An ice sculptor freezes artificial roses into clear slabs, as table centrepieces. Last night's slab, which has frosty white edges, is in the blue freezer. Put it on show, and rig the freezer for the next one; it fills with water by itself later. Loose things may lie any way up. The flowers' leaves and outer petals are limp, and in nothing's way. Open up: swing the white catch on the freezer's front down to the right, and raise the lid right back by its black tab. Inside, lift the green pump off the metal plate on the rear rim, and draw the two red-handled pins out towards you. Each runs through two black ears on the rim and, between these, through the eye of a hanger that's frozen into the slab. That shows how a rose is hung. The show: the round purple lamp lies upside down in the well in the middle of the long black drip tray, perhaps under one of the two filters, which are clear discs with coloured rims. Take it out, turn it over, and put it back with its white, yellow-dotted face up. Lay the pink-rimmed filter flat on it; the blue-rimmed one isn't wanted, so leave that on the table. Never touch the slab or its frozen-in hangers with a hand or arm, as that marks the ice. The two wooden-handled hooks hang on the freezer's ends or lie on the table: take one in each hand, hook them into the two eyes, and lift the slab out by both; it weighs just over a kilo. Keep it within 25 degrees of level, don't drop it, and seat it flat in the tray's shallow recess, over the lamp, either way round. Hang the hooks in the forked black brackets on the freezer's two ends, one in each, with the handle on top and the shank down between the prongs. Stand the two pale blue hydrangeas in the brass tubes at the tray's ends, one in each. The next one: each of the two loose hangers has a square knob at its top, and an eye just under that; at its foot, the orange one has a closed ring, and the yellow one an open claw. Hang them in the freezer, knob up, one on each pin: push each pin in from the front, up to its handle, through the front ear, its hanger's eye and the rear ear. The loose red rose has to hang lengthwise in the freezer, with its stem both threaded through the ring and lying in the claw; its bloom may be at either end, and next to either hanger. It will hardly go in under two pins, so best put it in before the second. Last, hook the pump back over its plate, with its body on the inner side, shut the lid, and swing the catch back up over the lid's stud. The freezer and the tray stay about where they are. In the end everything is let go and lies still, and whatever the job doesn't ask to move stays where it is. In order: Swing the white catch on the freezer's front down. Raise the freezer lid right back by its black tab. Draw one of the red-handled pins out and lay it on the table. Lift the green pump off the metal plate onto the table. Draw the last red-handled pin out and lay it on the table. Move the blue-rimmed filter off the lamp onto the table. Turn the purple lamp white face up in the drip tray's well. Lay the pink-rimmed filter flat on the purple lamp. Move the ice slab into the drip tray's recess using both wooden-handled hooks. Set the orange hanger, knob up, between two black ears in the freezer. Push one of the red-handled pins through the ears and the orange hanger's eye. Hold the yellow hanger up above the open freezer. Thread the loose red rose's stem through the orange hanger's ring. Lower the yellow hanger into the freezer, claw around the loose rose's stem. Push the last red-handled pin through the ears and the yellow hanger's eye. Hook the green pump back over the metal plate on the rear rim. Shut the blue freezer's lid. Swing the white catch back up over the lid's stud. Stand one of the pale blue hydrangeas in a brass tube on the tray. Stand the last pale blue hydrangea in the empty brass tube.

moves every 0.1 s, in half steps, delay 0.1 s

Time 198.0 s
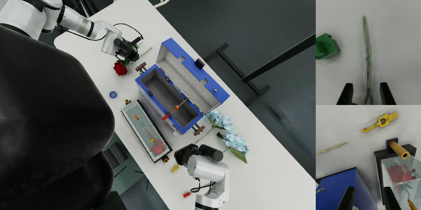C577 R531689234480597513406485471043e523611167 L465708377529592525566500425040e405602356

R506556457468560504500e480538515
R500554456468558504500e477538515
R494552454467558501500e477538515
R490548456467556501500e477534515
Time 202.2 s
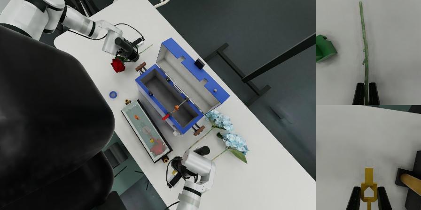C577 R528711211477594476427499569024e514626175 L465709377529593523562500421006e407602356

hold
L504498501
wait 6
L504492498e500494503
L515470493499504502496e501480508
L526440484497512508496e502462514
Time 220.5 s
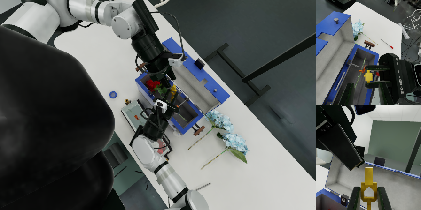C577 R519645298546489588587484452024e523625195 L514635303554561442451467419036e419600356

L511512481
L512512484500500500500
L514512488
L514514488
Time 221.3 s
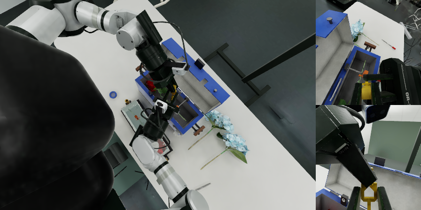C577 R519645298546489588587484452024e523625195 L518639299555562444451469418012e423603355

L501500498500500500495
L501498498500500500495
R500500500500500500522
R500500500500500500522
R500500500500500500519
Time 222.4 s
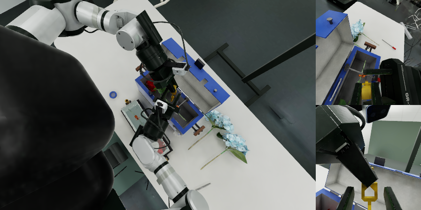C577 R518644297546489588587484453045e523625194 L518639299555562444451469418012e423603355

R492504484
R493504485
R493504483
R493506483
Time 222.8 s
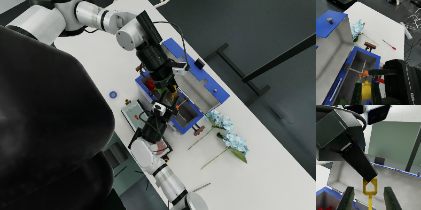C577 R517645294546489588587484453045e523625192 L518639299555562444451469418012e424603355

R494504484
R493504485
R493504485
R495504487
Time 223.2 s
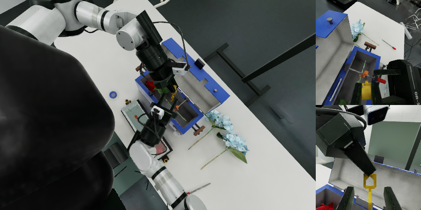C577 R515645292546489588587484453045e522625191 L518639299555562444451469418012e424603355

R497502490
R497498493499500502491
R497496493500500500491
R497496493500502500494
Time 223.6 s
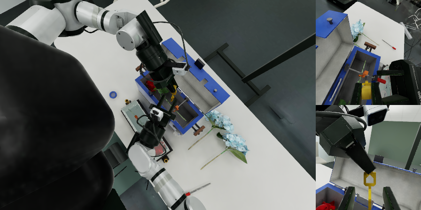C577 R515645290546489588587484453037e522625190 L518639299555562444451469418012e424603355

R497496493
R498496496
R497492493 L500488500
R495488489 L500476500
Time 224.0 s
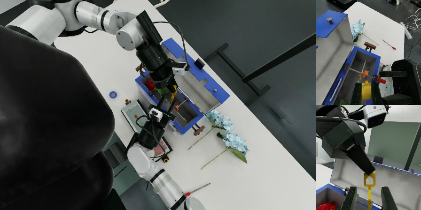C577 R514644290546489588586484452036e522625189 L518639298555562444451469418012e424602355

R497492490 L500482503
R499500494 L500494503
hold
hold
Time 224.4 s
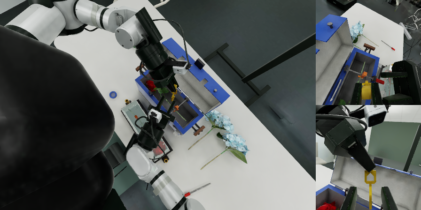C577 R514642289547489588586484452036e522625187 L518636298555562444451469419012e424601355

hold
R510502493499506504500e496502495
R531506478495520511500e487508484
R555514453489538519500e471516468
R572528423482554526500e457522453
R576546392471562534500e444522444
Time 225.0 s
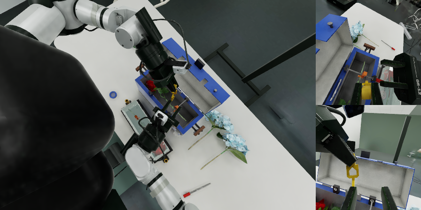C577 R524645279568502574573488433036e517627182 L518636298555562444451469419012e424601355

R565560367462564539500e436518435
R546568349457560543500e429514430
R520568340456554545500e428506432
R498560344456544542500e431500439
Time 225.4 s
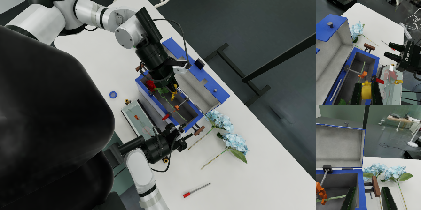C577 R534658250585541533544480412036e505629170 L518636298555562444451469419012e424601355

R482546367461532538500e439496447
R477530398471522531500e452494461
R482516438483514520500e470496476
R491506474494506508500e487498491
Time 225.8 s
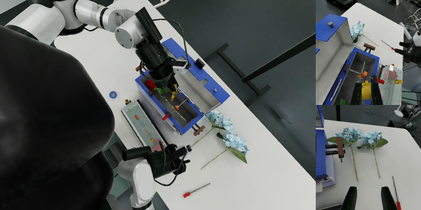C577 R531664230578562509535469412036e496629162 L518636298555562444451469418012e424601355

R498502496
hold
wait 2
R504504498497500500500e499502502
R511516491490500503500e496502502
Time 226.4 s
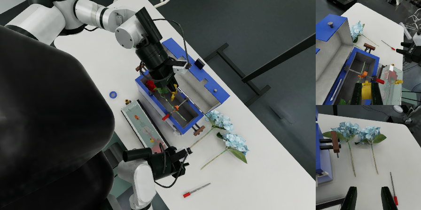C577 R531665228576564506535468412036e494628161 L518636298555562444451469418012e424601355

R521534481480500508500e493504503
R532552469474502513500e492506504
R542564454468504517500e489506505
R547572437465506525500e486508502
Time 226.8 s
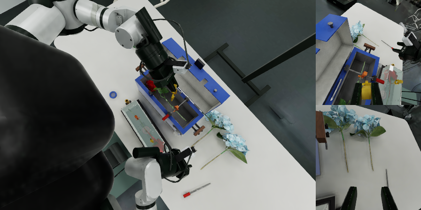C577 R537675222570571494538455419036e493629162 L518636298555562444451469418012e424601355

R544580424467508533500e483508503
R539582410472512539500e482508502
R528582398479514544500e480506501
R516578394488516548500e478506499
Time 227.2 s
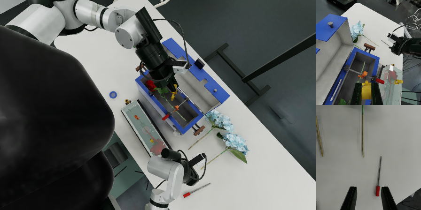C577 R544692204548584474548451427036e490631162 L518636298555562444451469418012e424601355

R502572396498520548500e477506501
R492564404508522545500e477506501
R484556412518522540500e477504498
R478546423526524533500e476502495
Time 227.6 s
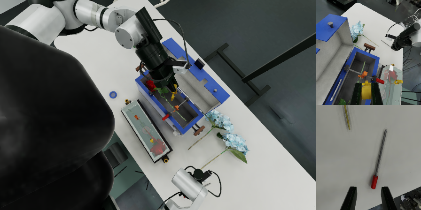C577 R543705185514596475552471420036e486632162 L518636298555562444451469418012e424601355

R477536435526524526500e478502497
R479528451526522518500e481502499
R484520464524518512500e484502498
R488514472520514507500e487500498
